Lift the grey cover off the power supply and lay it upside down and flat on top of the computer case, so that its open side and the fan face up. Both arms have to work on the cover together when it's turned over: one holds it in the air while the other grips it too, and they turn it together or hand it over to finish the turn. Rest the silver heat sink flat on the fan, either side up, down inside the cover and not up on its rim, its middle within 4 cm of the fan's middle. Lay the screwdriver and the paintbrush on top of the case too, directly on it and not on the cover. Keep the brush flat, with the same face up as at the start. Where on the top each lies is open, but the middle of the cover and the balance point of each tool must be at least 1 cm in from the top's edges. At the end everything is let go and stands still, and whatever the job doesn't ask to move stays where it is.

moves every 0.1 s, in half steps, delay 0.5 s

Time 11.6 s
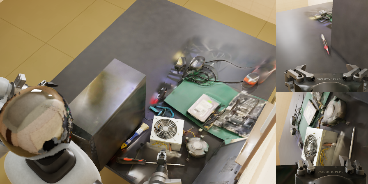C554 R531841415517557580508580441063e477816275 L411825487576556533540500408102e338799374

R498504524497500507500e537502517
R499504518
R500504517498500504500
R499504516
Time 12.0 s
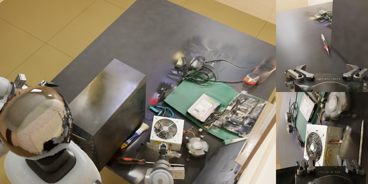C554 R531842423512561578501579438052e487820284 L411825487576556533540500408102e338799374

R499502518498500504500e527500513
R499502516498500504500e530498510
R500502507
hold
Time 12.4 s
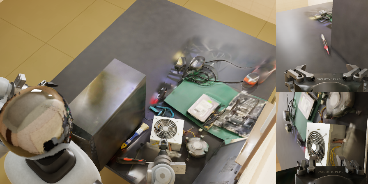C554 R530843427510563577498577437051e492821288 L411825487576556533540500408102e338799374

hold
hold
hold
R504520512498502501500
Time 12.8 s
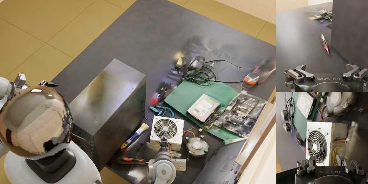C554 R530843430509564577496577436051e495821290 L411825487576556533540500408102e338799374

R506536528
R502540526
R500536517500502500500
R499530506e513496491
R494524502e517494485
R498518494
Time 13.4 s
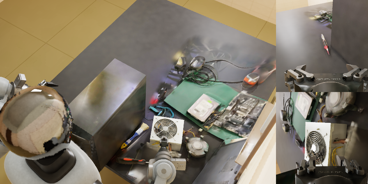C554 R531847432509564576496576436051e495822291 L411825487576556533540500408102e338799374

R498512494
R499512491
R497514490
R499514491
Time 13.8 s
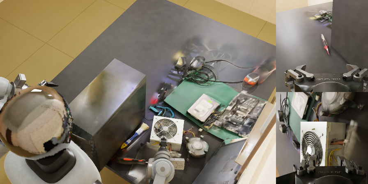C554 R531853434510564576495576436051e496822292 L411825487576556533540500408102e338799374

R499512491498500501495e506496491
R499512491498500501495e507496493
R500512493
R499514491
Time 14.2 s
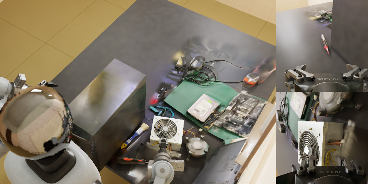C554 R531854434510563577495577437051e497821290 L411825487576556533540500408102e338799374

R499514491
R498514487
R497514482
R496506481
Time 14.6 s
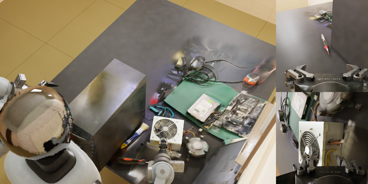C554 R531853434510563577495578438048e497821289 L411825487576556533540500408102e338799374

R498498480
R492490476504500495500
R490482475512498489500
R482488476519496481500
R483494480524496475500
R476508480523496474492
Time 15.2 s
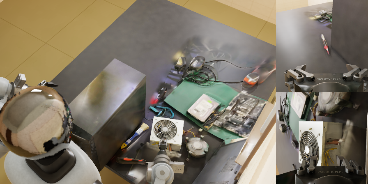C554 R530853431510563577495577437048e496819286 L411825487576556533540500408102e338799374

R475514483522494472492
R477516485518494470494
R479518485515496469500
R477516489514496468489
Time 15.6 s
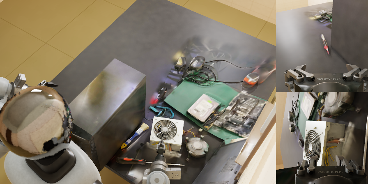C554 R528849428517550585508585448047e493816277 L411825487576556533540500408102e338799374

R480518490511496467489
R481518491511496467492
R483516493510496466500
R481518494507496465500
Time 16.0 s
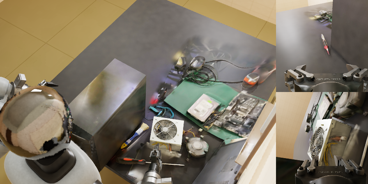C554 R525850425523531592530588463039e489812269 L411825487576556533540500408102e338799374

R482514496504496465500
R484512499503496463489
R487508502503496463489e487510512
R485510503501496464492e487510512
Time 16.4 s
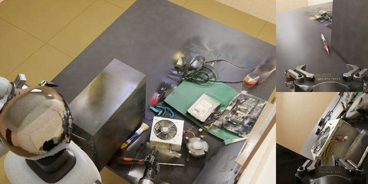C554 R522851424527516595553580471028e488811267 L411825487576556533540500408102e338799374

R491508501499498464500
R491508504496498464500
R489504508494496465500
R489504508493496466500
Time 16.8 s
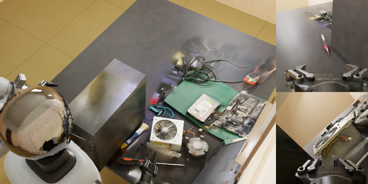C554 R518853423527506596574562476019e488812268 L411825487576556533540500408102e338799374

R491502509491496464500
R493502510490494465500
R494500512488492467500
R496496515487492472500
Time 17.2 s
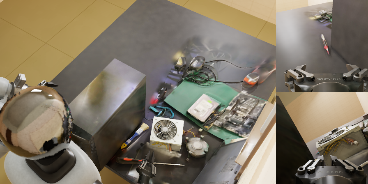C554 R516854424525501597589539476017e487813270 L411825487576556533540500408102e338799374

R497494517489494478500
R497492517491494481500
R498494511493494487500
R502494506496498495500
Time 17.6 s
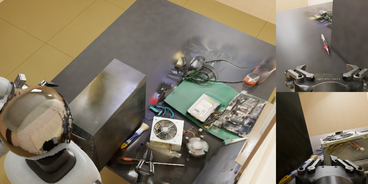C554 R514855426521503598597513478017e489813271 L411825487576556533540500408102e338799374

R501496502e493502500
hold
hold
hold
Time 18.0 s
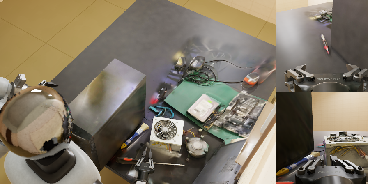C554 R514855428518507598598499482017e492813271 L411825487576556533540500408102e338799374

hold
hold
hold
hold
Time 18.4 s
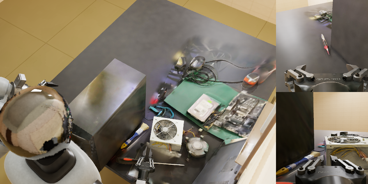C554 R514855428518508598598498483017e492813272 L411825487576556533540500408102e338799374

R502502513
R505504524
R506502528
R502504523
R501504519499498498500
R502504516
R502502513
R499502513
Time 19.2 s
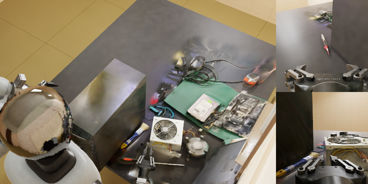C554 R515855432518508598598498482017e491815274 L411825487576556533540500408102e338799374

R499502508498498501483
R498502504498500501483
R498498501500500500491
hold
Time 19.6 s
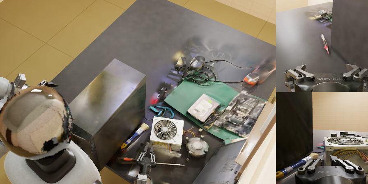C554 R516855435518508598598498483017e492816277 L411825487576556533540500408102e338799374

hold
hold
R500488500
R500478500
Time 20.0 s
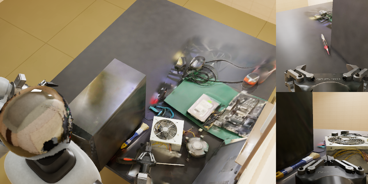C554 R515856436517509598599498483003e492817277 L411825487576556533540500408102e338799374

R500462500
R501446504
R504422505506500498499
R505404506509500499499
R505394506509500499499
R508398504
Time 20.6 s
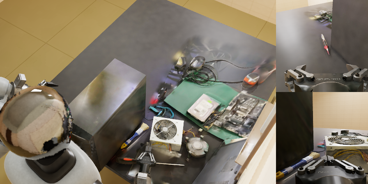C554 R515855435517512598599498483003e493816276 L411825487576556533540500408102e338799374

R504436502
R503470500e492500499
R503494500e490502500
R504494502
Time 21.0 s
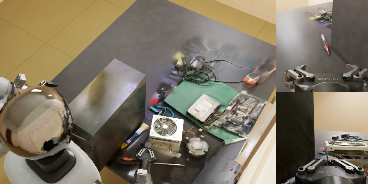C554 R515841436517510598599498483003e493814274 L411825487576556533540500408102e338799374

R504492502
R504492502
R504492502
R503492500
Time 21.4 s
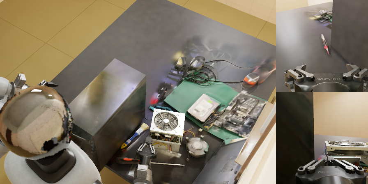C554 R515834436517509598599498483003e493814272 L411825487576556533540500408102e338799375

R503492500
R501494502
R501494502
R501494502
R501494502
R504456495507504507499 L517468493504516499500
R505420489513508515499 L532438486510532497500
R506406488518508521499 L539418489513536493500e450452564
R508416487518506524499 L542418489510534490500e449446566
R511422487516504525499 L543416491505532486489
R510422490516502528499 L549410492503532480489
R512424496514500529499 L553406498498526474491e482466577
